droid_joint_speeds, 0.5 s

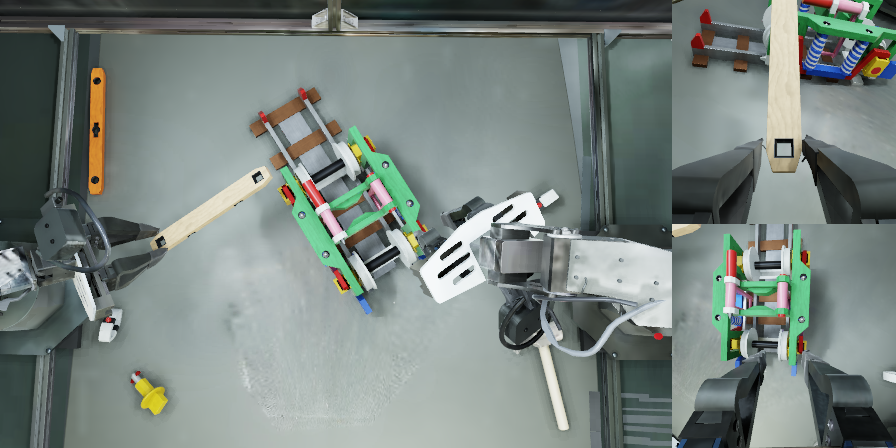R joints -5 -15 24 -13 62 -122, 72 -123 204, 21 30 -93, 55 -82 -14, 33. L joints -13 -55 82 -107 -32 75, 58 242 116, 31 -80 -51, -86 -47 21, 25. Camera -4 0 845, 13 -1 -99, 1 -100 1

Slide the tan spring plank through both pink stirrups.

[0.00, 0.00, 0.00, 0.00, 0.00, 0.00, 0.49, -0.71, 0.52, -0.27, -0.21, -0.41, -0.41, 1.00]
